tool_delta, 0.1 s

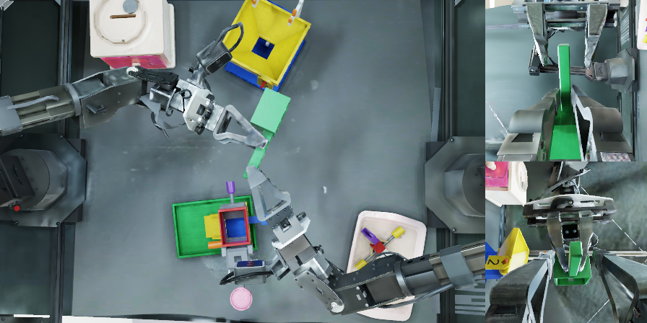R 0 592 10, -59 4 81, -5 -100 1, 38. L 9 590 56, 91 -6 -41, 7 100 2, 11. Camera 876, -3 100 5, 100 3 0

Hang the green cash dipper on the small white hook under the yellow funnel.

R500501502500499501499 L500500500500500500489
